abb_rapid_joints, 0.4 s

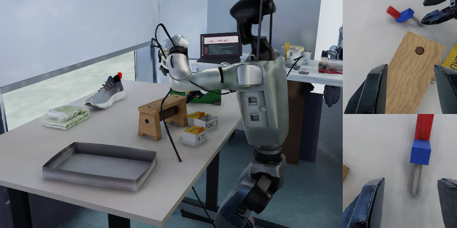R joints -31 -36 1 -17 71 69 -35, 346 -154 65, 72 15 -68, 17 -98 -4, 40. L joints -87 49 -34 -9 -48 74 -40, 323 8 214, 30 -66 -69, -94 -31 -12, 33. Camera -339 1240 549, 45 -83 -33, -88 -47 0
T_ROB_R: MoveAbsJ [-30.6,-36.2,1.3,-17.4,71.0,69.1,-34.6], vmax, fine, tool0;
T_ROB_R: g_MoveTo 40.4;
T_ROB_L: MoveAbsJ [-86.9,48.7,-34.4,-9.0,-48.1,74.4,-39.6], vmax, fine, tool0;
T_ROB_L: g_MoveTo 33.1;

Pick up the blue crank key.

T_ROB_R: MoveAbsJ [-35.7,-30.5,1.2,-12.4,70.9,70.6,-44.4], vmax, fine, tool0;
T_ROB_R: g_MoveTo 40.5;
T_ROB_L: MoveAbsJ [-86.6,48.7,-34.5,-9.0,-48.6,74.2,-39.0], vmax, fine, tool0;
T_ROB_L: g_MoveTo 33.9;
